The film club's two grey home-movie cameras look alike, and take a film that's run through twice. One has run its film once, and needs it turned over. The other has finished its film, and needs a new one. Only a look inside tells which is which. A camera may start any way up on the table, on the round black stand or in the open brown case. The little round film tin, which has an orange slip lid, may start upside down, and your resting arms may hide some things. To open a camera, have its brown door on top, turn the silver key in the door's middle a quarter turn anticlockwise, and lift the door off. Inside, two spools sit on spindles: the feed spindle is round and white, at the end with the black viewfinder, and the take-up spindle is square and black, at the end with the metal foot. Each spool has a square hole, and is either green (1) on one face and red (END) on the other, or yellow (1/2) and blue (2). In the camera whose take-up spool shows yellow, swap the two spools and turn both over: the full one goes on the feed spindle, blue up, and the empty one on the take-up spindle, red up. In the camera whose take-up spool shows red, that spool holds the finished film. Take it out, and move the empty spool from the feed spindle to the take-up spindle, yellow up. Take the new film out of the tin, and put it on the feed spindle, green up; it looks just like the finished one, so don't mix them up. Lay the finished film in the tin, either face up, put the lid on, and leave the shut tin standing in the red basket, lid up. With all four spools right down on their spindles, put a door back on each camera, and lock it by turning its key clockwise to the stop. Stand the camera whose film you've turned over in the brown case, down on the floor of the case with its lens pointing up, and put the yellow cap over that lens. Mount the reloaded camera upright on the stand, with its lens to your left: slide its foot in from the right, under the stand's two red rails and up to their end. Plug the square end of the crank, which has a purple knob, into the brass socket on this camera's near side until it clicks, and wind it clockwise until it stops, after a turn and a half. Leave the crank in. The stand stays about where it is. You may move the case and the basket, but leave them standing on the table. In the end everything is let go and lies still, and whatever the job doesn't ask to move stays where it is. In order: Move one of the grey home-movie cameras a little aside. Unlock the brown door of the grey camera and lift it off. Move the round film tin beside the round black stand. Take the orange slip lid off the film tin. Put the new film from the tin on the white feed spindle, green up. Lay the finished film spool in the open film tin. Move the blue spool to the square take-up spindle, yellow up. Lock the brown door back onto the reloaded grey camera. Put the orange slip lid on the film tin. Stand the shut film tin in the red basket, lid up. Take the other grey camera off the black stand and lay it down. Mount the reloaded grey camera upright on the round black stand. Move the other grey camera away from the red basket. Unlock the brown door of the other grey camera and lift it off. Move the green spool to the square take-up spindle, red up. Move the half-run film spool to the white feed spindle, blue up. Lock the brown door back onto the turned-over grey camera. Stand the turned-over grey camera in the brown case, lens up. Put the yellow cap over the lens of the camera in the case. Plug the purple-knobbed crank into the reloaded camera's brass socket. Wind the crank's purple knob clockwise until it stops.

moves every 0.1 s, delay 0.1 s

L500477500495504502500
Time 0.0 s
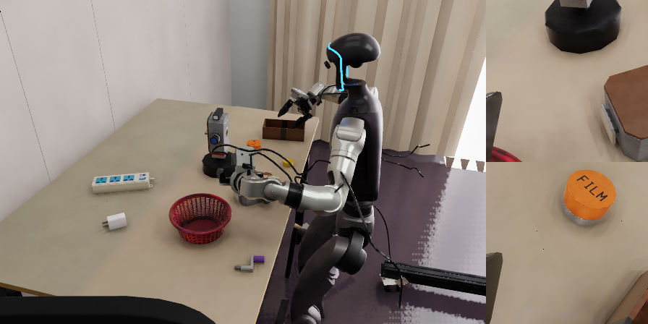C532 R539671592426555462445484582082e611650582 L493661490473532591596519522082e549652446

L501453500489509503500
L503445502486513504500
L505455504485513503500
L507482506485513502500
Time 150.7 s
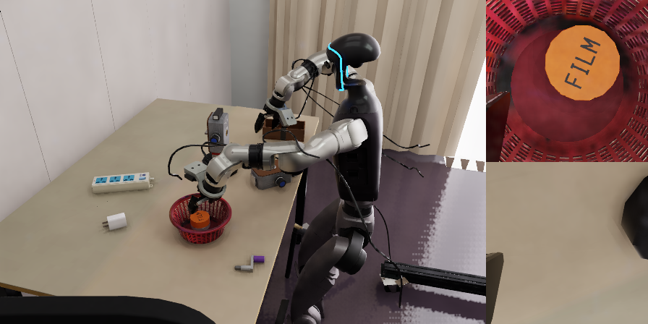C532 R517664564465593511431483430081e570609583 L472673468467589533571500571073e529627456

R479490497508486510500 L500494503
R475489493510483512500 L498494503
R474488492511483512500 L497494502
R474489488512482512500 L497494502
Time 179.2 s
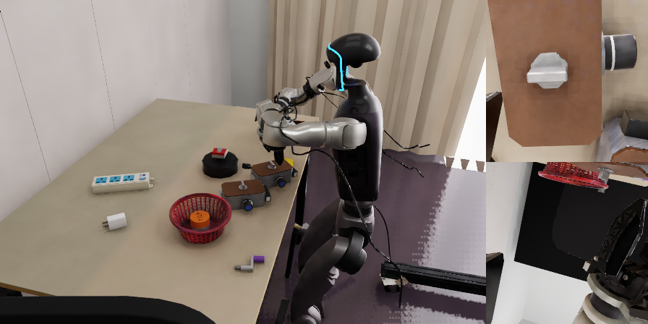C532 R519659563450526417586521454081e576626589 L526672527520598511536503407081e521622477

L505504510498496499500
L504503509
L504503508499498499500
L504503507
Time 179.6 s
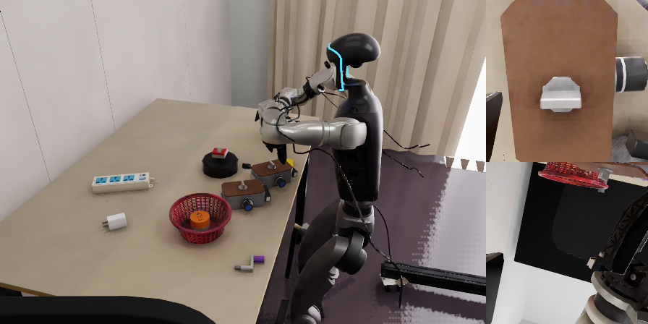C532 R519659563450526417586521454081e576626589 L528673530520597509539500408081e520623481

L504503507499498499500
L504502507
L502501505
L500500503
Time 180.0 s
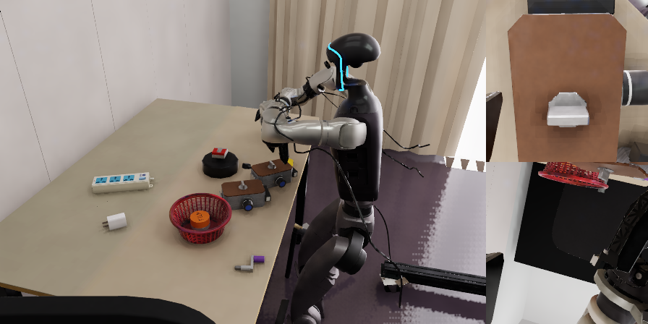C532 R519659563450526417586521454081e576626589 L529674532521597508540499409081e520623484

hold
hold
hold
hold
hold
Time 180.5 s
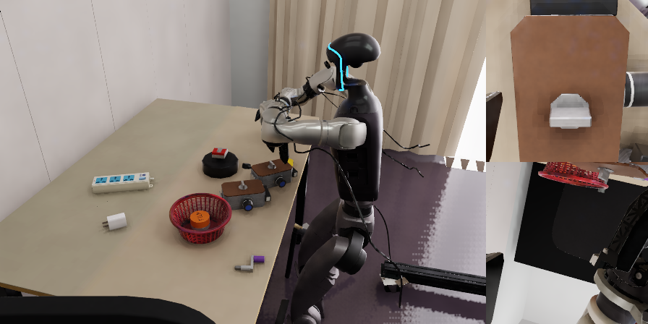C532 R519659563450526418586521454081e576626589 L529674532521597508541499409081e520624484

hold
L501507502501500498500
L503515503
L504520504501500497500
L504519504501500498500
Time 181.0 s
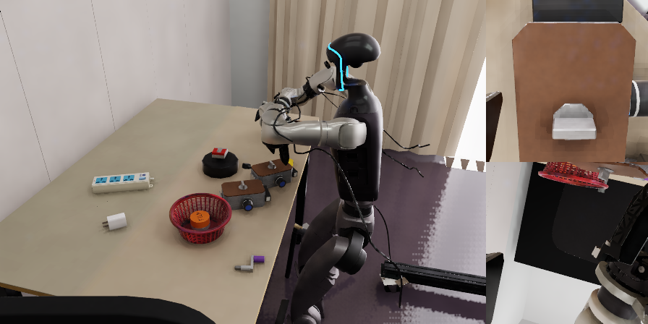C532 R519659563450526418586521454081e576626589 L530678533524597509541499409081e520626485

L502516502
L502514501
L503515501
L504517501
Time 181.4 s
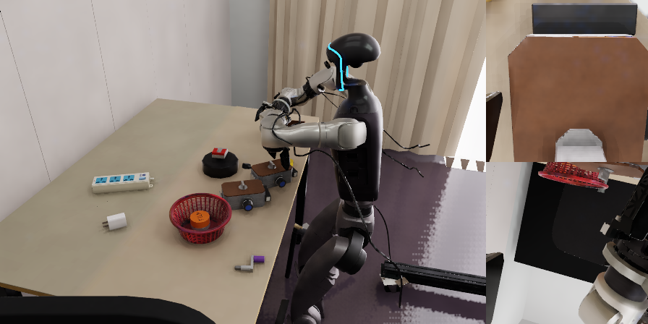C532 R519659563450526418586521454081e576626589 L531683534525596511541499409081e520629486

L503514500
L502512500
L502511500
L503511500
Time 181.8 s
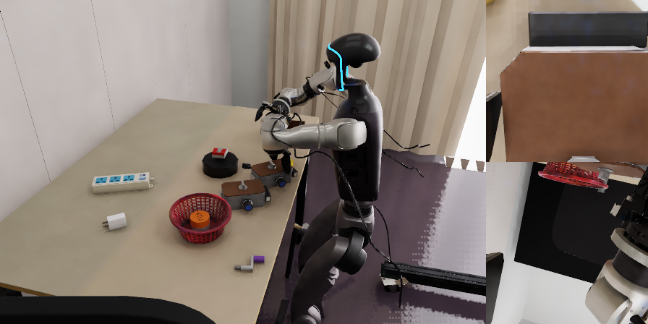C532 R519659563450526418586521454081e576626589 L532687535525596511541499409081e520631487

L502510500
L502510500
L503510500
L502508500
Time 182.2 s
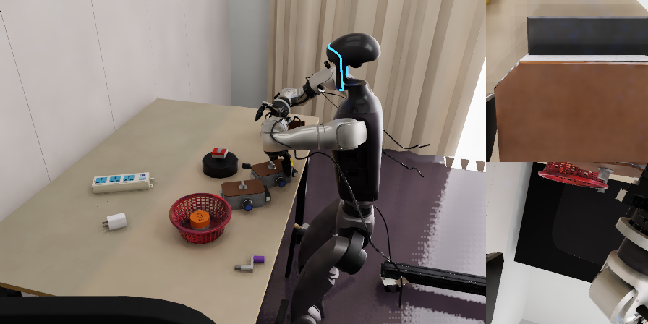C532 R519659563450526418586521454081e576626589 L533690535525596511542499409081e521633487

L501505500
L501503499
L502502499
L502502499
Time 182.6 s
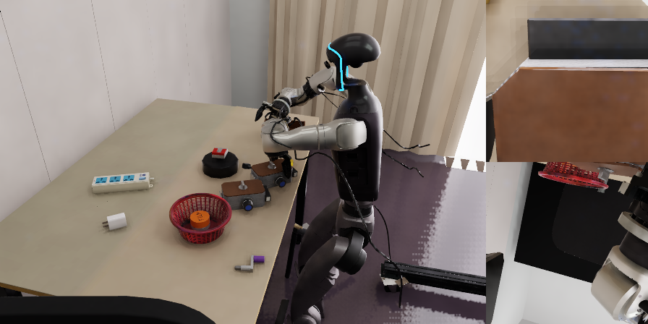C532 R519659563450526418586521454081e576626589 L533691536524596511542500409081e521634488

L502502498
L501501499
hold
hold
hold
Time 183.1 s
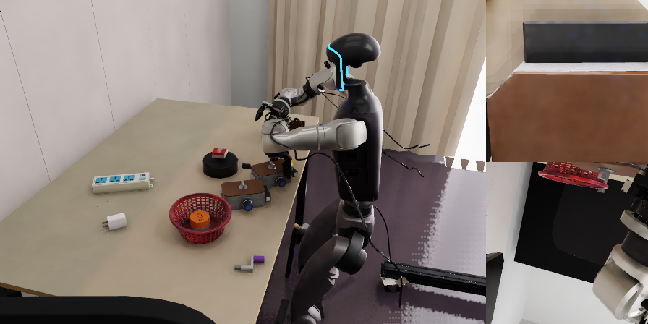C532 R519659563450526418586521454081e576626589 L533691535524596510541499409081e521634488

L500500499500500500460
L500500499500500500460
L500500500500500500460
L500500500500499500460
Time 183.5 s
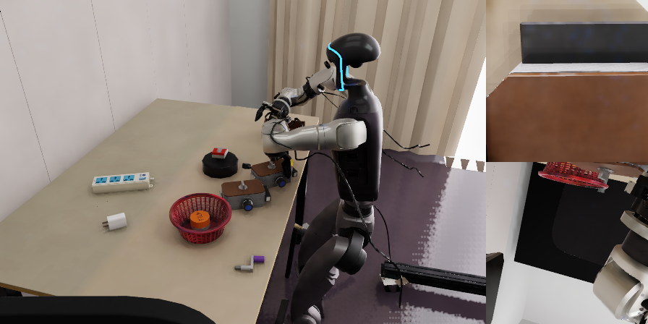C532 R519659563450526418586521454081e576626589 L533691535524596510541499409074e521634488

L500500500500499500460
hold
hold
L500489500
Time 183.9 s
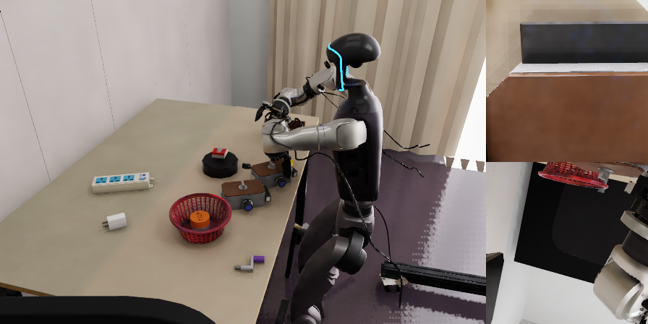C532 R519659563450526418586521454081e576626589 L533691535524596510541499409074e521633487

L500478500
L499464502501500498490
L499456506502499497490
R500500500496501498500 L498453508503497494490
